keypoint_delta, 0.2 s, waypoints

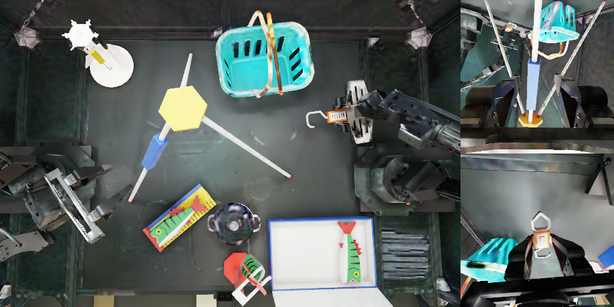R 300 799 170, -16 98 10, 15 13 -98, 30. L -210 603 2, 77 32 56, -61 10 79, 44. Camera 888, 1 100 9, 100 -1 0

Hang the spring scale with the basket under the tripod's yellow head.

R495482475499493508505498541 L500500500497501504503500497
